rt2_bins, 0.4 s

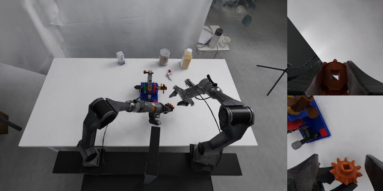R 298 -175 108, 13 53 -84, -45 -72 -53, 65. L 250 -135 77, 18 -83 -53, 48 55 -69, 29. Camera -173 38 927, 52 -2 -85, -1 -100 2

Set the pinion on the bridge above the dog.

0 163 124 127 113 104 157 97 136 131 135 127 154 159 255
